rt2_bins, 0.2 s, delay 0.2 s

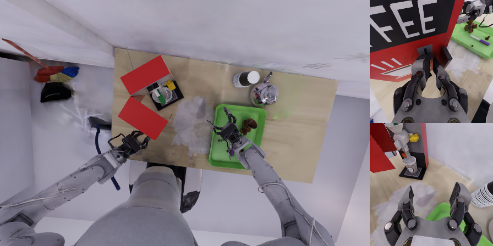R 357 -220 169, 67 70 -26, 72 -69 -1, 90. L 256 57 216, 62 -70 -35, -75 -66 0, 0. Camera 435 -65 912, -18 -3 -98, 11 -99 1

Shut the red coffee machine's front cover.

0 128 128 128 128 128 128 64 153 107 126 128 129 145 255
